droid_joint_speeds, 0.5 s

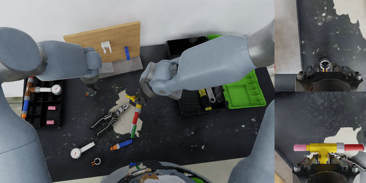R joints -119 -70 66 115 -68 24 -4, 378 -13 99, 11 29 -95, -93 38 1, 24. L joints 126 82 -49 -90 -84 31 24, 462 191 15, -1 18 -98, -99 -10 -1, 26. Camera 111 15 940, 34 -4 -94, -12 -99 0

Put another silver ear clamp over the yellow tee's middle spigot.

[0.00, 0.00, 0.00, 0.00, 0.00, 0.00, 0.00, 1.00, -0.20, -0.07, 0.00, -0.08, 0.06, -0.11, 0.22, 1.00]
